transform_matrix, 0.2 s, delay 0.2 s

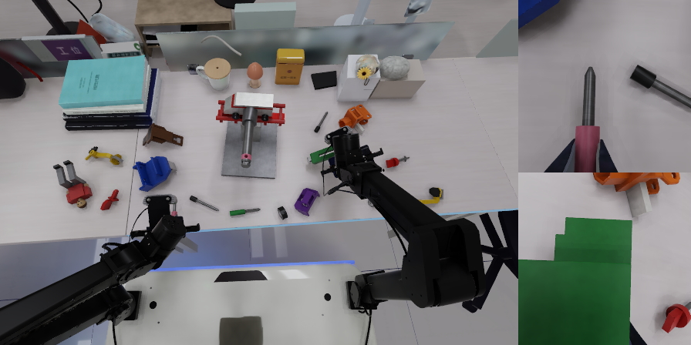R 377 -332 63, 55 -37 -75, 11 -86 51, 43. L 216 194 50, 65 1 -76, 4 -100 2, 15. Camera 32 -29 793, 39 -3 -92, -4 -100 1
right matrix: 0.830 0.112 0.547 0.377 0.360 -0.856 -0.371 -0.332 0.426 0.505 -0.750 0.063; gripper: 0.043
left matrix: 0.762 0.037 0.646 0.216 0.040 -0.999 0.009 0.194 0.646 0.019 -0.763 0.050; gripper: 0.015

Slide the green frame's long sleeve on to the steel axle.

right matrix: 0.749 -0.010 0.662 0.366 0.212 -0.944 -0.253 -0.297 0.627 0.330 -0.705 0.096; gripper: 0.000
left matrix: 0.750 -0.095 0.655 0.234 0.080 -0.969 -0.232 0.171 0.657 0.226 -0.719 0.083; gripper: 0.000
